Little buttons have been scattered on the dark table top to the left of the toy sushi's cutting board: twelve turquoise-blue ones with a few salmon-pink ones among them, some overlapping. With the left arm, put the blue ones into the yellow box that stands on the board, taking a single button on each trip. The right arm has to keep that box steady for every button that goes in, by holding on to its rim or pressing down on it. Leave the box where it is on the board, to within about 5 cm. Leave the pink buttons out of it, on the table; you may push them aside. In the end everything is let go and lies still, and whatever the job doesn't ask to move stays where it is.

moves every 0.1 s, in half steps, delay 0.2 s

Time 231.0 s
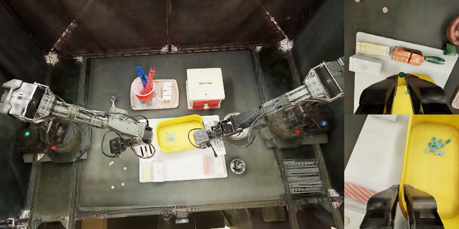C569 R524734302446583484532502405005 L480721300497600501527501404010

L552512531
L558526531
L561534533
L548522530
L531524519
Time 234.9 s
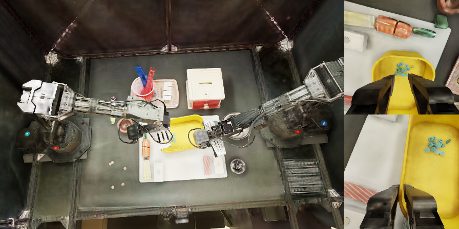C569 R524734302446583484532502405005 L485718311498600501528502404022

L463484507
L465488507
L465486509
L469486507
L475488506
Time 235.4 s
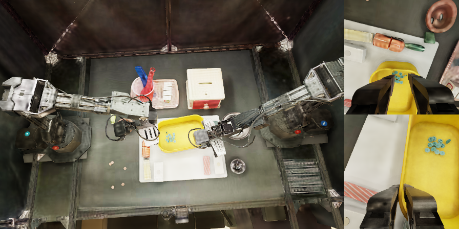C569 R524734302446583484532502405005 L477715312498600501528502404022

L477492506
L479492506
L482494504
L482492504
L484496505
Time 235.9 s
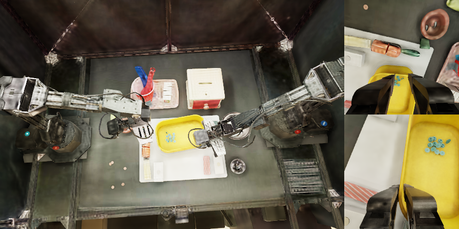C569 R524734302446583484532502405005 L473713313498600501529501404022

L490496503
L494498503
L496500502
L496500502
L496502502
L496500502
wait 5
R500500498500500500525
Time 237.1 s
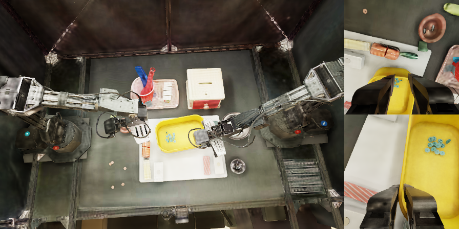C569 R524734302446583484532502405005 L471712313498600501528501404022

R500502498500500500525
R500500498500498500518
R495494494
R493492493
R495494492
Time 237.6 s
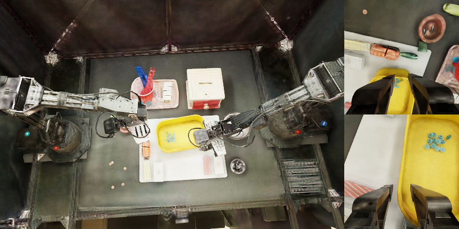C569 R525735303448584485530501405029 L471712313498600501528501404022

R493490491
R516458497
R538426505
R547398510501496506500
R551394510
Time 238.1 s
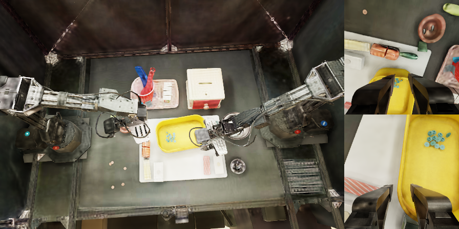C569 R530729304449584485530501405029 L471712313498600501528502404022

R532428505
R512462499
R500484496
R497488494
R493488493
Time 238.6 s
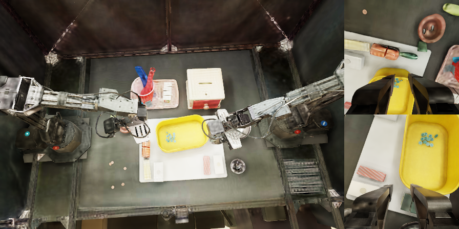C569 R536719306449584485530501405029 L471712313498600501528502404022

R493488493
R493488493
R493488493
R493488493
R495488494
R495488494
R493488493
R493488493
R493488493
R493486493
R493486493
R493486493
R493486493500496504500
R493488493
R493488493
R490486495501496506500
R492488495
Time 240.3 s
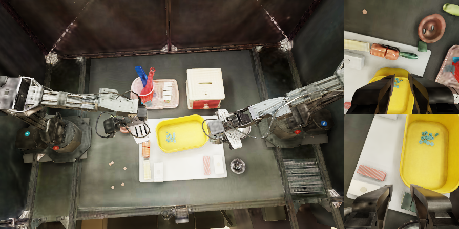C569 R536719306449585485530501405029 L471712313498600501528502404022

R491486493
R491486493
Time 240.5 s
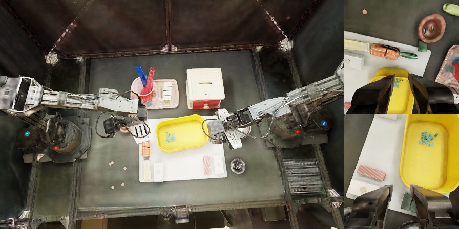C569 R536719306449585485530501405029 L471712313498600501528502404022

done
